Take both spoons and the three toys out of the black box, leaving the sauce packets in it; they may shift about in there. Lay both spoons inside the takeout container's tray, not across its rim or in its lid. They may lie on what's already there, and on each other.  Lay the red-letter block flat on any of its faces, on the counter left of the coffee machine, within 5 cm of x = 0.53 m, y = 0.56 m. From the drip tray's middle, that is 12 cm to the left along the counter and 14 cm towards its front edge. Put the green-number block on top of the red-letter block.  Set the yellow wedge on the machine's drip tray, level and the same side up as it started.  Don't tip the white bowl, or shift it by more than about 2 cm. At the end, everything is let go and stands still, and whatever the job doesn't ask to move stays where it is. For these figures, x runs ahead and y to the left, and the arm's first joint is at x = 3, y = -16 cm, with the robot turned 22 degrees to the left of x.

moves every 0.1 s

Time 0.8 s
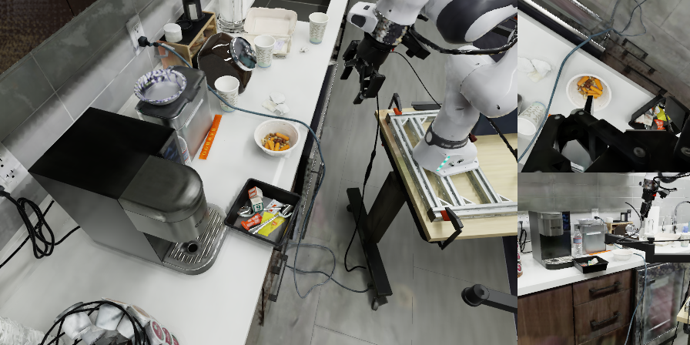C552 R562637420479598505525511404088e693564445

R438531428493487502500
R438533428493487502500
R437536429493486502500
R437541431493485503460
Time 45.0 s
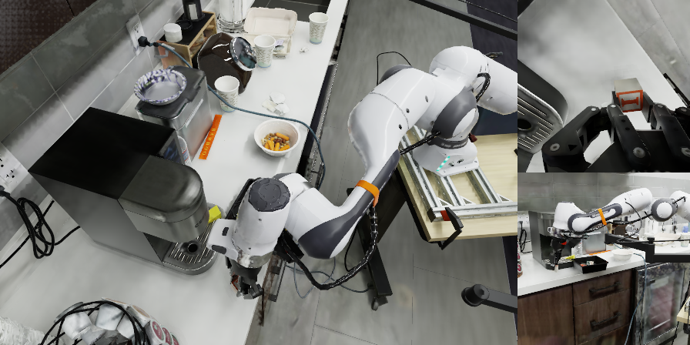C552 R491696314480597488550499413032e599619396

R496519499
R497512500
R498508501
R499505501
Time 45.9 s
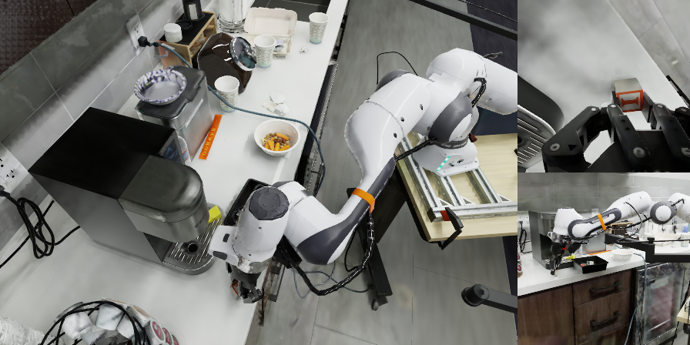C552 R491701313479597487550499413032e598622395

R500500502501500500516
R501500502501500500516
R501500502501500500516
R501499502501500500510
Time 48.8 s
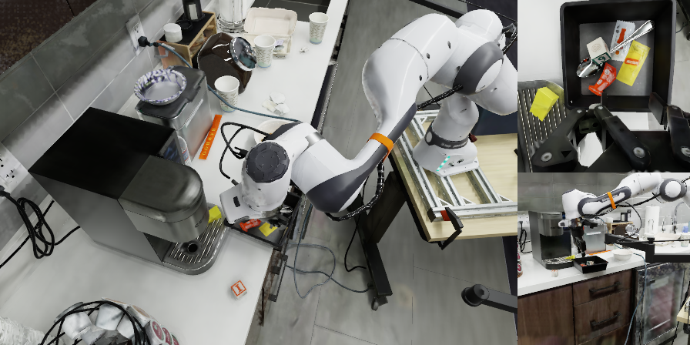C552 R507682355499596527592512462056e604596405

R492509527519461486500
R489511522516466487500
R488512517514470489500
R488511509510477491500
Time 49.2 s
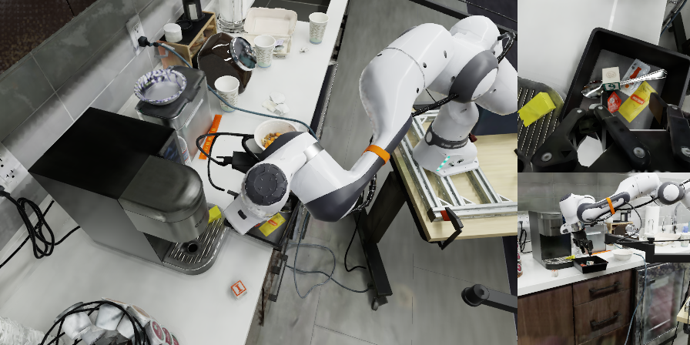C552 R507683365499589545600504494056e603600403

R489508504507483493500
R490506497503489496500
R490505494500492497500
R491505492499495498500
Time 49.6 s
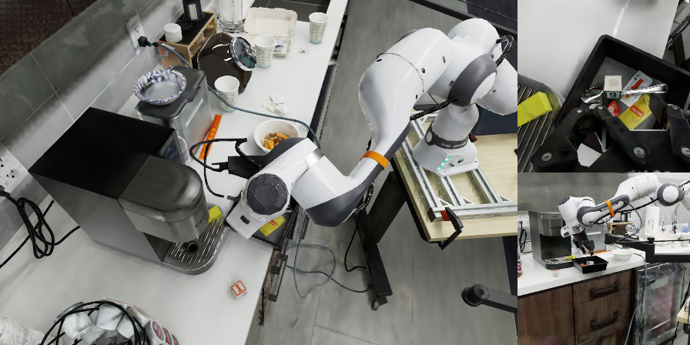C552 R506683367498587550600501503056e602601402

R491505491498496499500
R491505491498496499500
R491505491498496499500
R491505491498497499500
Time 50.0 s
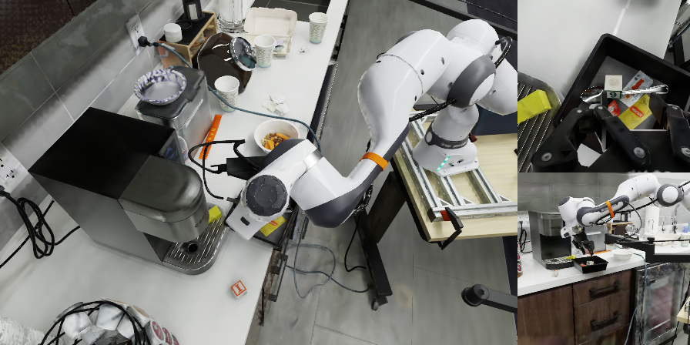C552 R506684367498587550600499505056e602602402

R492502492
R493499493
R496497495
R499496497
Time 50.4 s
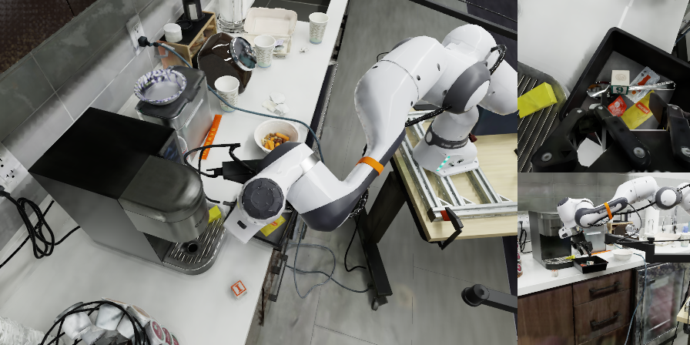C552 R503685365497587549600500507056e601605401

R502497499
R503499500
R503501500
R503501500
R503501500
R503501500
R502501500
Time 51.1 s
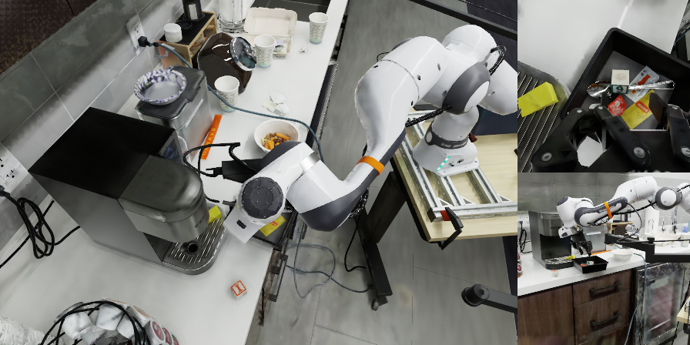C552 R503685365497587549600500507056e601605401

R502501500
hold
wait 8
R497506504
R495513508
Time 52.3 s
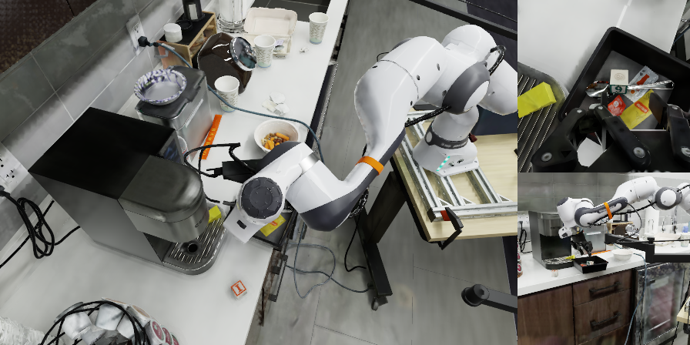C552 R504685366498587549600499506056e601605401

R494521512
R492527514
R493530515
R494530514
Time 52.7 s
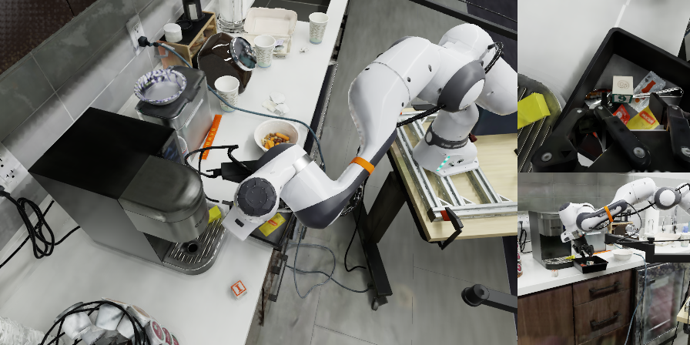C552 R503693370499588548600497506056e599605403

R496525512
R497520509501500503500
R498515507501500503500
R498511506501499504500
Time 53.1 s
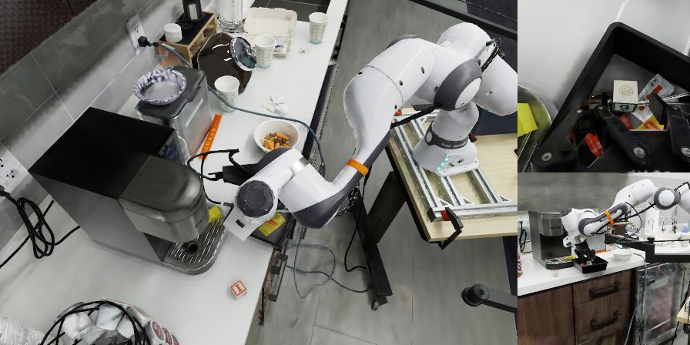C552 R504699373500588548600496506056e599605404

R496506505501499504500
R496501505501499504500
R495497505502499504500
R494496504502500504500
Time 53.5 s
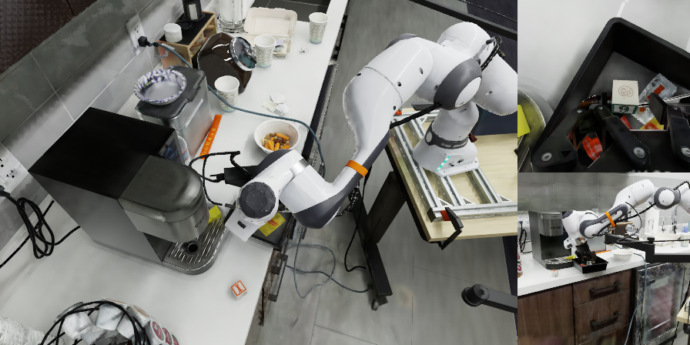C552 R504701373500588548600496506056e599605405

R494496503502500504500
R494496503502499504500
R495497503502499503500
R497498502
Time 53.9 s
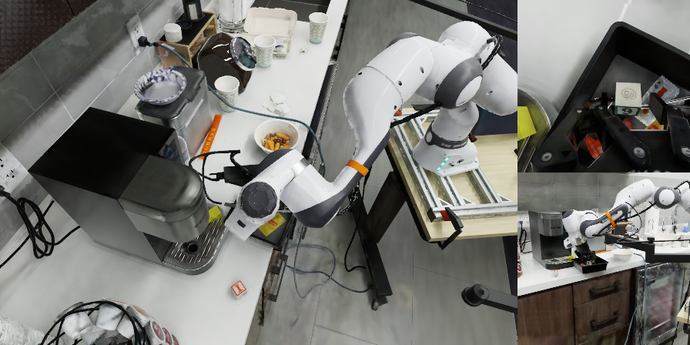C552 R503701374498587548600499506056e599604405

R499499501
hold
hold
R500500499500500500460
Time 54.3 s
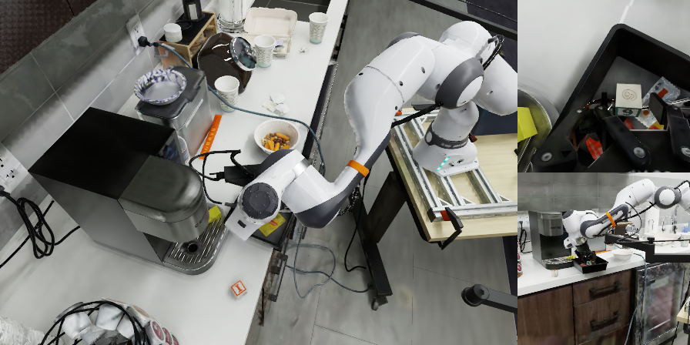C552 R503700374497587549600500507054e599604405

R500500500500500500460
R500500500500500500460
R500500500500500500460
R500500500499500500467
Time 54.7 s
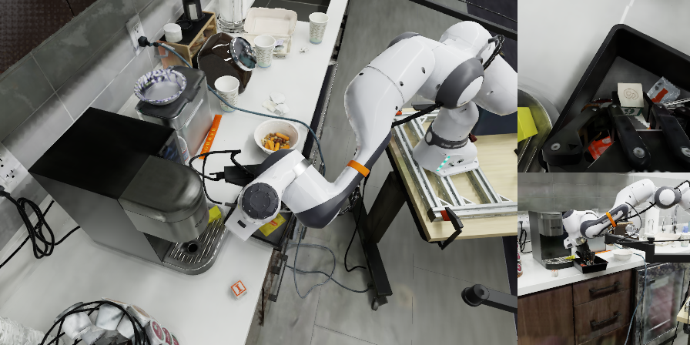C552 R503700374497587549600500507030e599604404

R500500500499500500470
R500500500500500500470
R500500500500500500470
hold
R500496504
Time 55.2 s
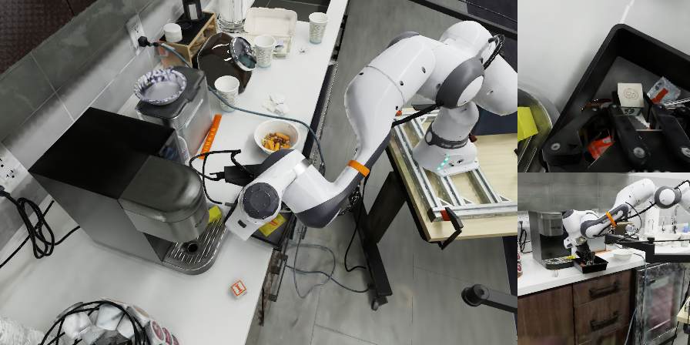C552 R503700374497587549600500507030e599604405

R500491508
R500478508
R500466507
R500452497497502500490
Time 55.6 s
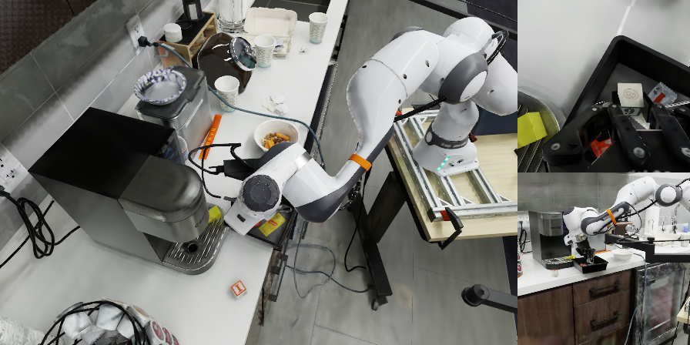C552 R502695375495587549600502506030e600601406

R502443488495503500490
R503454475485510504490
R504469463476517507490
R503486455470523510490
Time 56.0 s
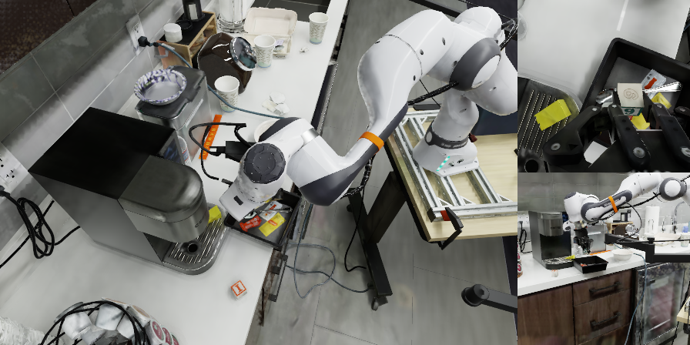C552 R501681368493593537599510495030e604594408

R503498452467525512490
R504503450466526512490
R507504449466526512490
R508502450466526512490
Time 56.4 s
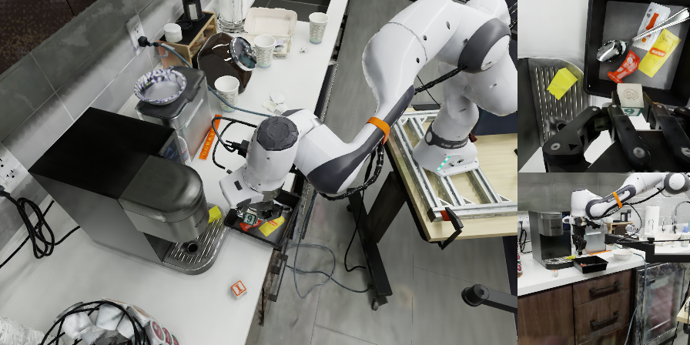C552 R499681352483598506592518465030e607587413

R507501451466526512490
R506500455466526513490
R504501457467526513490
R497504449470523511490
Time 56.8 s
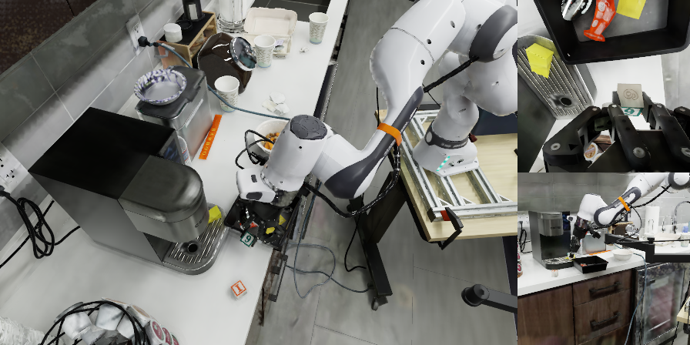C552 R498682337465591479576515437030e610584414

R490508439473521509490
R482511437477518508490
R474516438479516508490
R473522451484512506490
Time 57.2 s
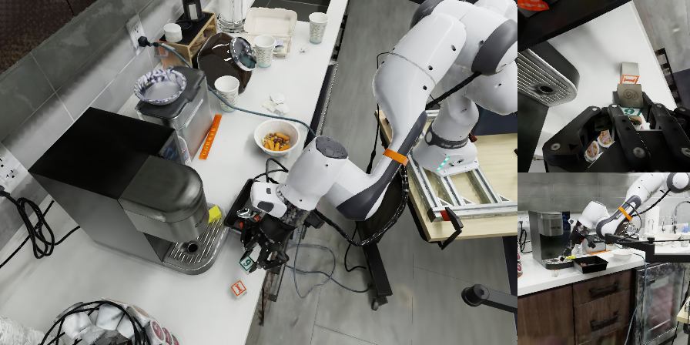C552 R497684321452581466562504422030e610587408

R473526463488509505490
R478525476493505503490
R482523485496503502490
R485515489
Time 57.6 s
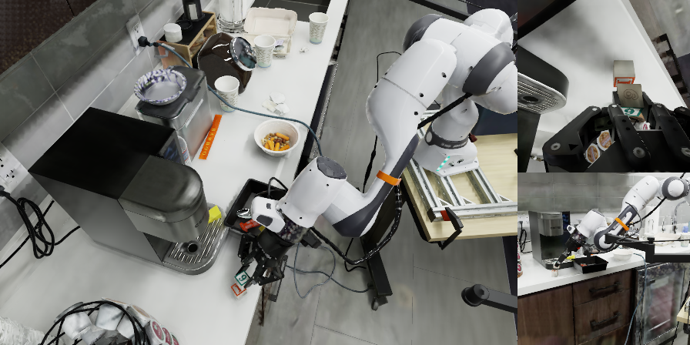C552 R494690316448577463558500418030e607594403

R487508491
R488504491
R489503491
R489503491
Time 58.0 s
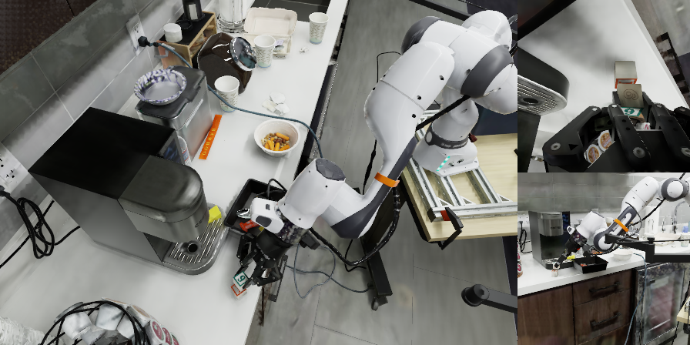C552 R494691316448577463557500418030e607595402

R490504491
R491504492
R492502493
R494499496
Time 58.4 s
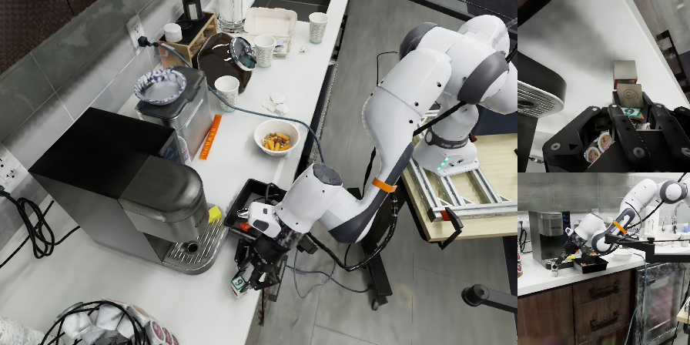C552 R492693314447576463557499418030e606598401

R496497498
R498497501
R500498502
R502499502
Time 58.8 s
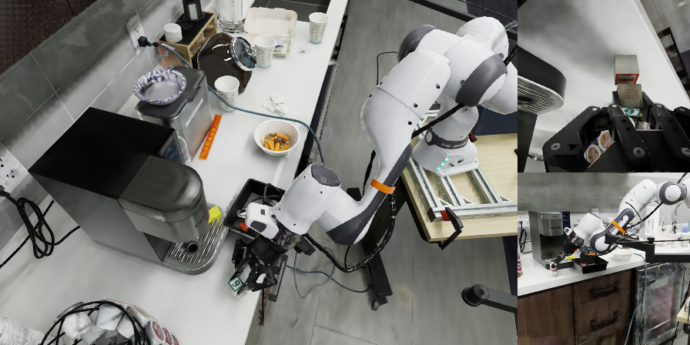C552 R491692313447576463557499418030e605599400

R503500502
R503500502
R502500502
R502500502
R502500502
R502499501
R502499501
R502499501
R502499501
R502499501
R502500501
R502500501
R502503501501499499490
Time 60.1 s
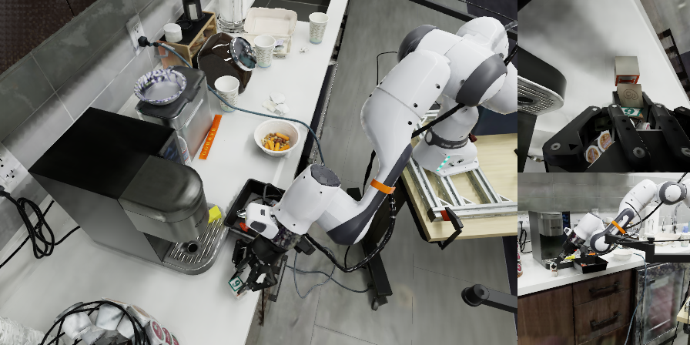C552 R491692314447576463557500418030e605599401

R502506501
R502508501501498498490
R501509500501498498490
R500507500
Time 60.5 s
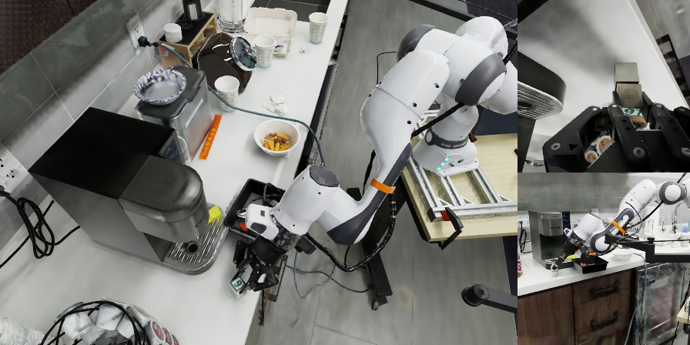C552 R492694314449578464558500419029e605599401

R499505499
R498503498
R498503498
R498503498
R498503498
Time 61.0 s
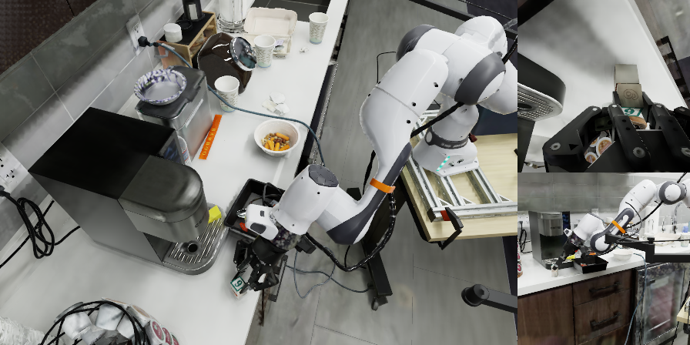C552 R492694314450578464559500419029e605599401

R498503498500499500518
R498503498500499500518
R497503498500500500518
R497502498500500500512
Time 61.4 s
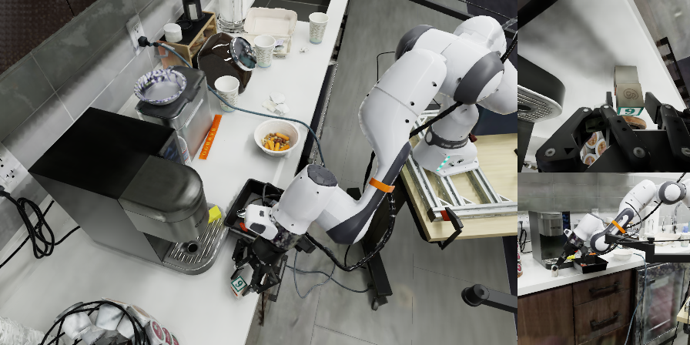C552 R492695315450579463559500419046e604599402

R497501498
R497500498
R497499498
R497499498
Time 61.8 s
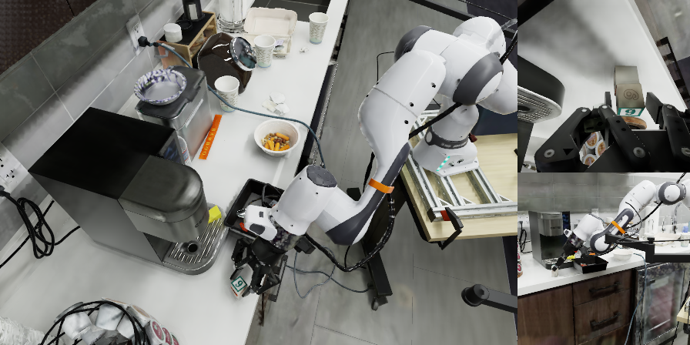C552 R492695314450579463559500419048e604599401

R498499499
hold
hold
hold
